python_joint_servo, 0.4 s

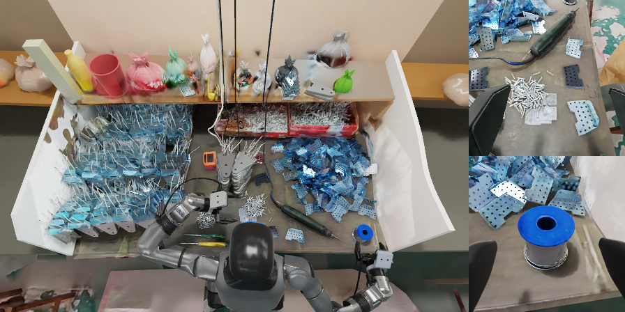R joints 36 -40 -55 17 48 1 59, 118 -447 75, 95 -5 -30, -5 -100 -1, 81. L joints -38 89 -8 -35 -76 34 -48, 200 59 190, 6 -88 -47, -100 -6 -2, 81. Camera -107 45 1157, 47 2 -88, 4 -100 0
right.servo_j([0.636, -0.700, -0.968, 0.296, 0.830, 0.016, 1.022])
right.gripper.move(0.081)
left.servo_j([-0.659, 1.551, -0.145, -0.603, -1.321, 0.591, -0.839])
left.gripper.move(0.081)

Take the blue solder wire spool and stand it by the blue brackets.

finish()
